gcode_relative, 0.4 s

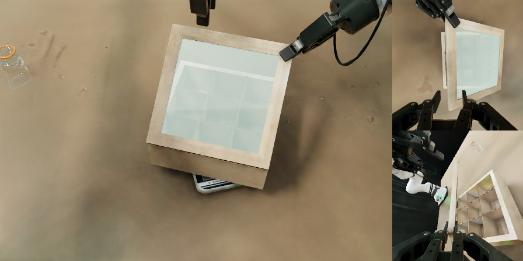R 446 -171 229, -40 82 -41, 54 -15 -83, 13. L 487 -21 291, 0 1 -100, -96 27 0, 46. Camera -125 -1 778, 59 -1 -81, 0 -100 1

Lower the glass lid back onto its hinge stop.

T1 G91 G1 X-56.1 Y15.9 Z53.6 A-5.7 B-20.8 C1.1 S0.0
T2 G91 G1 X-47.7 Y22.3 Z47.8 A2.8 B10.8 C0.2 S45.7
